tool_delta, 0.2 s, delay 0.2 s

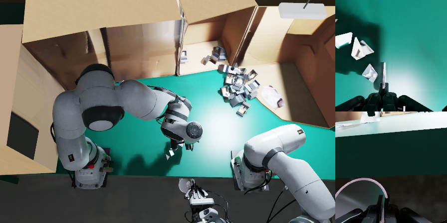R 163 1394 199, -10 37 93, 99 10 7, 7. L 116 1260 415, -2 98 22, -10 -22 97, 3. Camera 1284, 1 91 42, 100 -1 0

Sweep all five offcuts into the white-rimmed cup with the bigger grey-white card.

R500500500500500500493 L504489499499501499497
